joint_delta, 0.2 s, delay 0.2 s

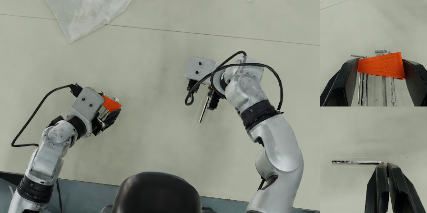R joints -84 -32 64 36 14 42 70, 362 -71 67, 6 28 -96, 98 -18 0, 4. L joints -8 38 7 -29 -25 53 -25, 304 155 61, 72 -43 -54, -51 -86 1, 50. Camera -1 -10 1048, 31 5 -95, 15 -99 0

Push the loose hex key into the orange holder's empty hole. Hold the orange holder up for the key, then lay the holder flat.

R579446375379579603382496 L458413404409512602621458
